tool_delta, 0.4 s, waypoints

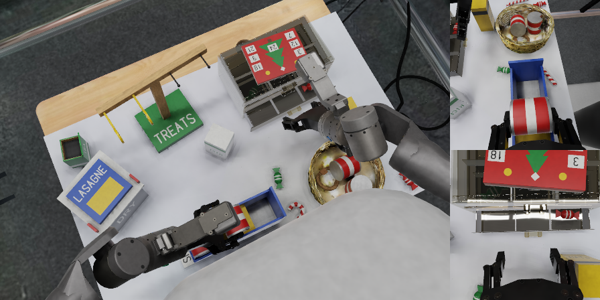R 167 916 338, -24 86 46, 88 -1 48, 65. L 11 864 96, 67 67 32, 42 1 -91, 52. Camera 1012, 0 96 27, 100 0 0

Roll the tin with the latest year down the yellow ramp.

R496507519499499503500 L500500500500500500459
